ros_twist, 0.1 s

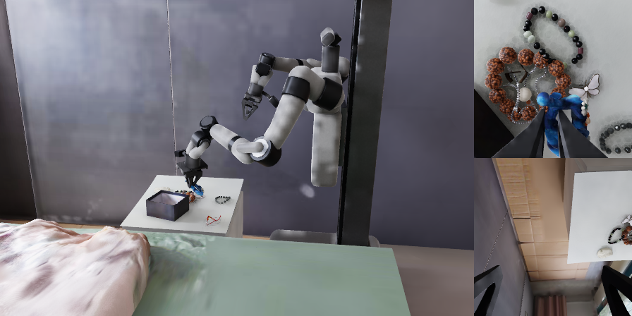R 304 -191 271, 31 3 -95, 0 100 3, 90. L 480 92 66, 13 -18 -97, -75 -66 2, 11. Camera 35 1853 833, 14 -93 -34, -99 -15 0

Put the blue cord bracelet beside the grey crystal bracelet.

right_twist: {linear: {x: 0.000, y: 0.000, z: 0.000}, angular: {x: 0.00, y: 0.00, z: 0.00}}
right_gripper: {position: 0.089}
left_twist: {linear: {x: -0.002, y: -0.004, z: 0.000}, angular: {x: 0.00, y: 0.00, z: 0.00}}
left_gripper: {position: 0.006}
